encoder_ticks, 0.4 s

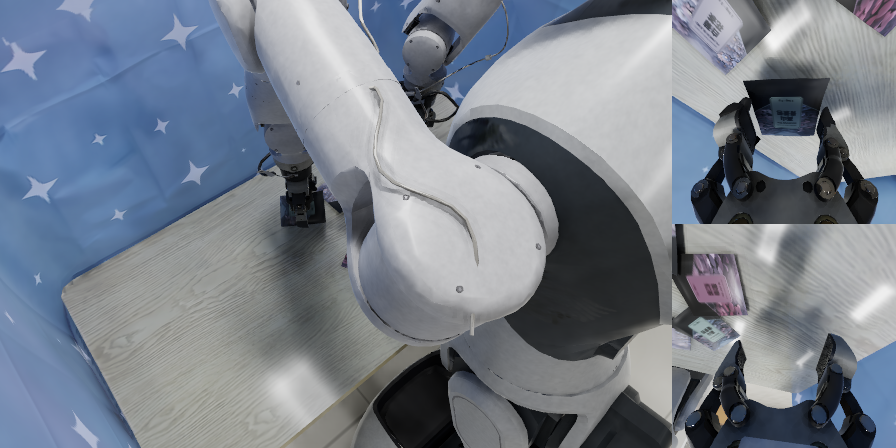R joints 32 -82 -75 -94 55 5 27, 393 -196 77, -1 0 -100, 51 -86 0, 92. L joints -26 -99 74 -82 24 -24 2, 406 101 63, 1 -6 -100, -83 56 -4, 74. Camera -101 425 833, 45 -37 -81, -63 -78 0
2415,1119,1192,982,2672,2101,2359,92,1751,926,2895,1112,2325,1773,2074,74

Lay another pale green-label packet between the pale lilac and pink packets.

2415,1119,1192,982,2672,2101,2359,92,1828,915,2827,1132,2266,1800,1965,60
